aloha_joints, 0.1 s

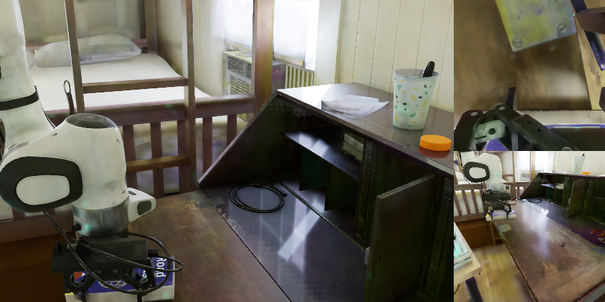R joints 8 -2 -22 -171 3 171 -75, 309 -72 5, 2 1 -100, -87 50 -2, 88. Camera 93 -718 543, 54 76 -35, 82 -58 0
[0.148, -0.036, -0.376, -2.983, 0.047, 2.991, -1.301, 1.00]

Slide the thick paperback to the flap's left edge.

[0.207, 0.045, -0.329, -2.921, 0.155, 2.988, -1.305, 1.00]
